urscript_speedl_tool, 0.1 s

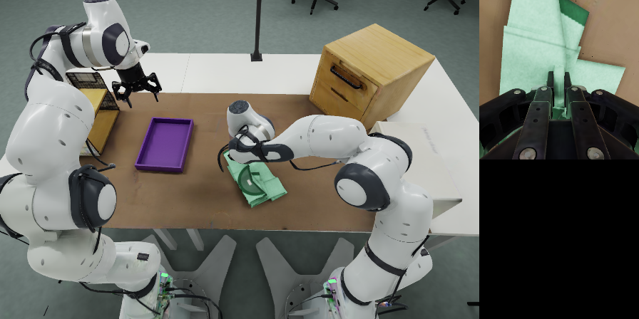R 2 955 654, 4 100 8, 80 -8 59, 12. L -345 641 680, 3 100 -3, 95 -2 31, 89. Camera 1008, -1 83 56, 100 1 0

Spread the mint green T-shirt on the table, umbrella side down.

speedl(in_tool([0.064, 0.087, -0.208, -0.55, 0.32, -0.13]), a=5) # right
rq_move(255) # right
speedl(in_tool([0.000, 0.000, 0.000, 0.00, 0.00, 0.00]), a=5) # left
rq_move(0) # left
